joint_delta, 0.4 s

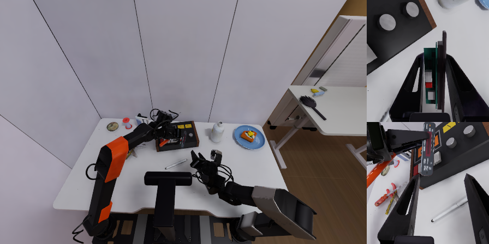R joints 57 82 -33 -33 -38 51, 275 -103 185, 92 31 -25, 8 -76 -65, 47. L joints -39 121 -109 28 -15 -32, 396 -32 162, 37 -67 -65, -34 -75 57, 22. Camera -83 -33 815, 66 0 -75, 2 -100 2

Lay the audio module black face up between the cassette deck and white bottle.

R486533493470513498499 L483502499484494463489
